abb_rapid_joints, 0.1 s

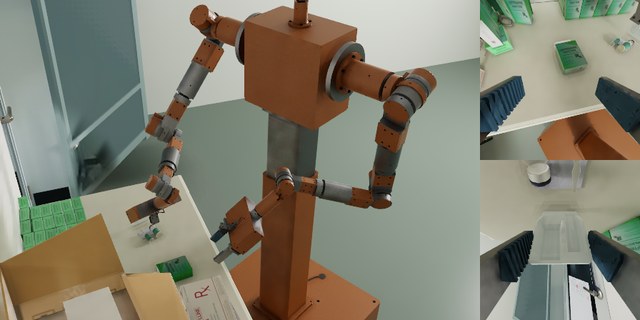R joints 132 -87 -139 -65 -4 126 -53, 373 -334 79, -10 -72 -69, 99 -15 1, 59. L joints -71 -101 144 -111 28 61 -7, 357 8 121, 56 -43 -71, -62 -78 -1, 82. Torso joints 229. Base. Camera 1232 911 1303, -61 -56 -56, -68 73 0
T_ROB_R: MoveAbsJ [131.9,-86.9,-138.8,-65.0,-4.0,126.1,-52.9], vmax, fine, tool0;
T_ROB_R: g_MoveTo 58.9;
T_ROB_L: MoveAbsJ [-70.6,-100.5,144.0,-110.5,28.3,61.2,-7.3], vmax, fine, tool0;
T_ROB_L: g_MoveTo 82.4;
Set_torso [229.0];
Set_base [0.0,0.0,0.0];

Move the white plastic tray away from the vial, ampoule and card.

T_ROB_R: MoveAbsJ [129.6,-81.3,-132.9,-73.8,0.5,126.2,-53.4], vmax, fine, tool0;
T_ROB_R: g_MoveTo 53.5;
T_ROB_L: g_MoveTo 81.3;
